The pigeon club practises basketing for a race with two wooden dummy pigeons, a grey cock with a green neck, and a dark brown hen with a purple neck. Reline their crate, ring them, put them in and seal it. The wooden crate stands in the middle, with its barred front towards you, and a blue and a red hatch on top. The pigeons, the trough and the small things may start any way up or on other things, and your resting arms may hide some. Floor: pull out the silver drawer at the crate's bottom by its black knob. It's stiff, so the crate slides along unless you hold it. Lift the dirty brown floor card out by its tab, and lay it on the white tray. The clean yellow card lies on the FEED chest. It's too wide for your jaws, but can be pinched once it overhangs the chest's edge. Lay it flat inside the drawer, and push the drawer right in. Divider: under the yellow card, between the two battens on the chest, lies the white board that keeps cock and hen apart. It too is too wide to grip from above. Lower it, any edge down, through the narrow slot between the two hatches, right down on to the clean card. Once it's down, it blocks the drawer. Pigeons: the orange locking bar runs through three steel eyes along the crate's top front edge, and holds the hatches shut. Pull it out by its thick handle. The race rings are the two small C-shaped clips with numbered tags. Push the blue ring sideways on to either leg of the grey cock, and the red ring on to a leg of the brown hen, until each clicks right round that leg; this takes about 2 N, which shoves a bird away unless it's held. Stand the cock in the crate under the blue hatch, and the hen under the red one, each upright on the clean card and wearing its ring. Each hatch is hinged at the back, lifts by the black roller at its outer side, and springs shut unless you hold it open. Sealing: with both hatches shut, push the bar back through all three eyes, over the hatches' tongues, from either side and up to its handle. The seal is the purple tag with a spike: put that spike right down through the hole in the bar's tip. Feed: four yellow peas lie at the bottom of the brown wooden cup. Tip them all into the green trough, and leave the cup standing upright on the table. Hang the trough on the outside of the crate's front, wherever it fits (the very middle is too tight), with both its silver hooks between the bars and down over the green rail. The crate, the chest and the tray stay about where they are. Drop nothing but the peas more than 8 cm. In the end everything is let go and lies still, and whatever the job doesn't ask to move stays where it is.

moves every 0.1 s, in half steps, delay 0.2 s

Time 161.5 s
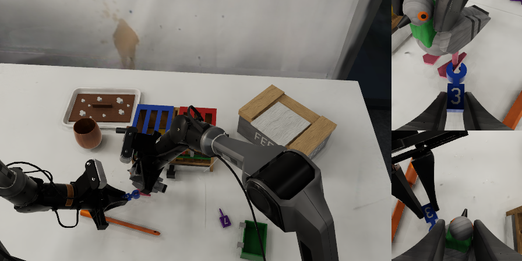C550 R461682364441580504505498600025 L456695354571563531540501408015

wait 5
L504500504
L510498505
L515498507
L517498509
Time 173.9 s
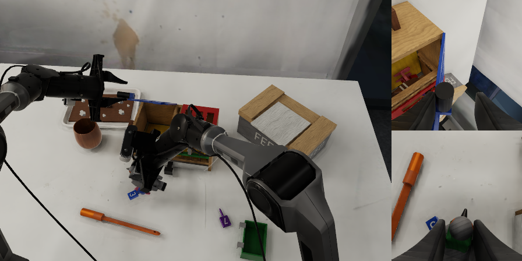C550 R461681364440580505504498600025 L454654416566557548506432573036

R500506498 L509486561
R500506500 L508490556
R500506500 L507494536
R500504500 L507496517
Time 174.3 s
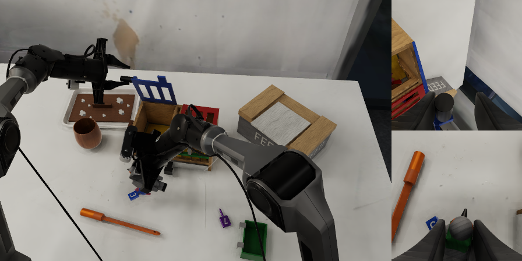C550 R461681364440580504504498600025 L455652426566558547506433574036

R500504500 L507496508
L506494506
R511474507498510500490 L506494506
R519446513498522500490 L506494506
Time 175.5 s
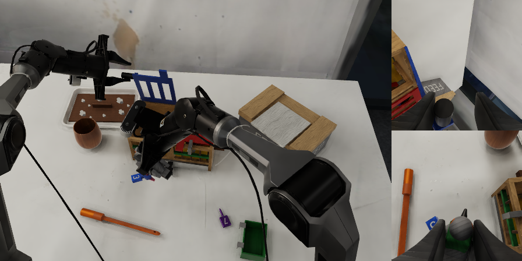C550 R468661366445581517530500595025 L455653428567559546507434574036

R531404534504538504490 L506494504
R533404540504542502490 L506494506
R527428534502534502490 L506494504
R521446540502538502490 L504494506
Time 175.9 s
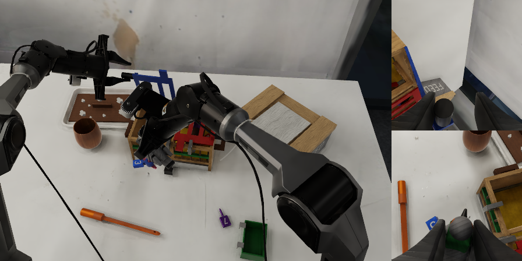C550 R472648371449581528548500588025 L455653428567559546507434574036

R518456549502542504490 L502496506
R511476565502548504490 L502494506
R504498576502550502490 L502494506
R496524581502548502490 L504494506
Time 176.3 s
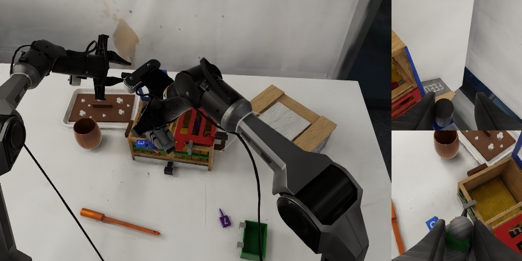C550 R475640378456581539567501575025 L455653428567559546507434574036

R492540579502544502490 L504494506
R491532563504534502490 L502494506
R487530565506532504490 L502496506
R485526565508530505490 L502494506
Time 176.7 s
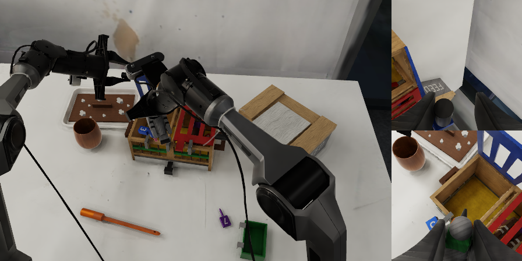C550 R475648389468582547583501555025 L455653428567559546507434574036

R485524563506528506490 L502494506
R488516547506520504490 L502494506
R491510539506516504490 L502494506
R495508535506516502490 L504494506
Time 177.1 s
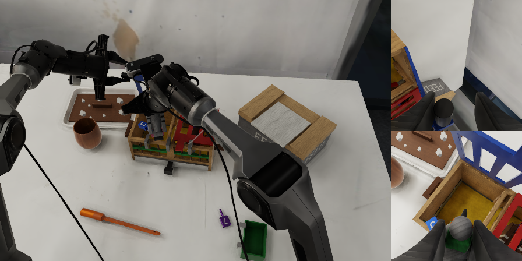C550 R474654398475582552591501542025 L455653428567559546507434574036

R495506533506514502490 L502494506
R496504530504512502490 L502494506
R496502524504510502490 L502494506
R496500522504510502490 L504494506
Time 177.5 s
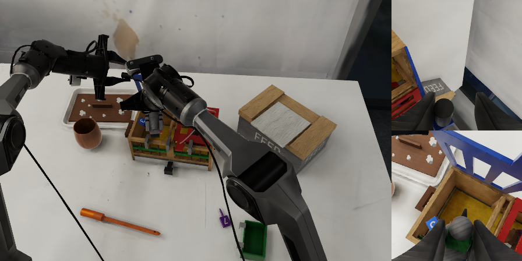C550 R473657402479581555594501534025 L455653428567559546507434574036

R496500522506510502490 L504494506
R498500522506508500490 L502496504
R498500520504508500490 L502496504
R497496514504504500490 L500496504
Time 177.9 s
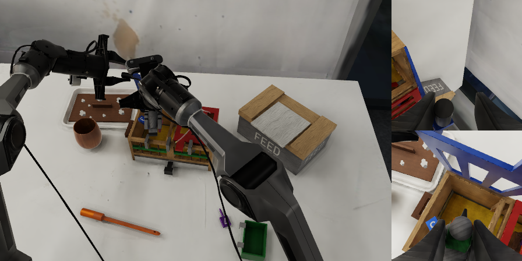C550 R472659405482581556596501529025 L455653428567559546507434574036

R499492510 L500496504
R499490508 L500496504
R498488506 L502496504
R498488506 L502496504
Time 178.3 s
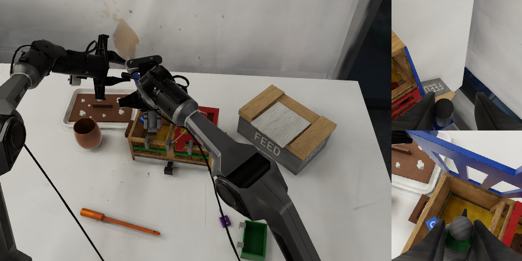C550 R472660406484581556596501527025 L455653428567559546507434574036

R498490506 L500496504
R498490506 L500496504
R498488506 L500496504
R498490506 L502496504
R501490508 L500496504
R499490508 L500496504
R498490506 L502496504
R498488506 L500496504
R498490506 L507496508504504500500
R500490506 L511494513504508500500
R499490508 L515494515502512500500
R499490508 L517496513500516500500
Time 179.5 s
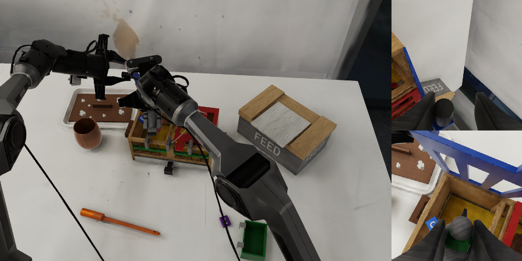C550 R472660406484581556596501527025 L455652429567558547507432573036

R498490506 L515498509500512500500
R498490506 L513498509498508500500
R498490506 L509498507
R500490506 L509496509
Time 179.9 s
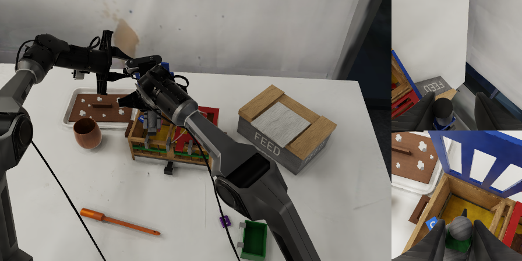C550 R472660406484581556596501527025 L457652432569558543512432572036

R500490506 L509496509
R501490508 L509498507
R498490506 L506496504
R498490506 L506496500
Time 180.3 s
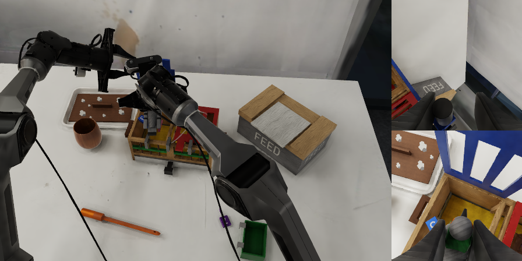C550 R472660406484581556596501527025 L457652434569558542513432573036

R498490506 L506496498
R498490506 L506496498
R498490506 L506496498
R500490506 L506496498
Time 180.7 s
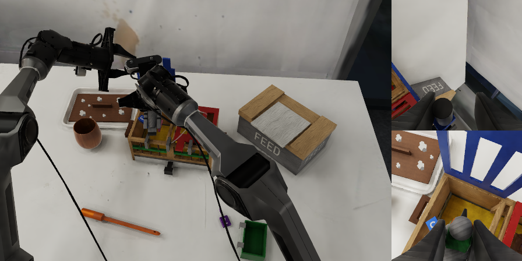C550 R472660406484581556596501527025 L457653434570558542513433573036

R500490506 L506496498
R498490506 L506496496
R498490506 L506496498
R500490506 L506498498
R500490506 L504498498
R500490506 L504498498
R498490506 L504498498
R498490506 L504498498
R498490506 L504498498
R498490506 L504498498
R498490506 L504498498
R498490504
R498490504
R496490504
R498490506
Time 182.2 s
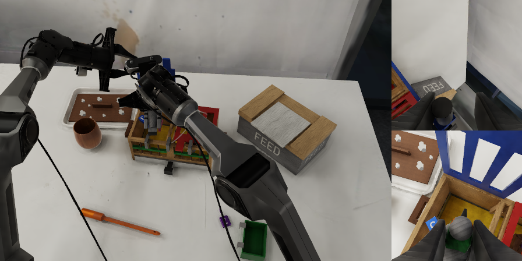C550 R472660406484581556596500527025 L458653434570558541513433573036

R498490506
R503484512516508501490
R509478517530516502490
R512470523540522501490
R512462527544522503490
R508482525534516503490
R506504524522510502490
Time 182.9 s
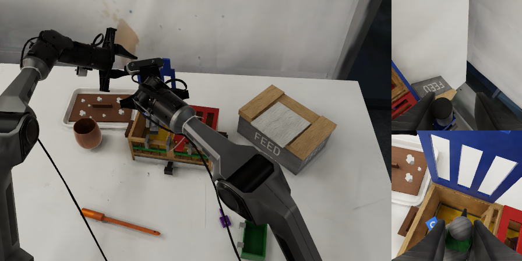C550 R475659409493572570599495515025 L458653434570558541513433573036

R502524520510504503490
R499538516502502502490
R499550516496500502490
R501556516494498500490
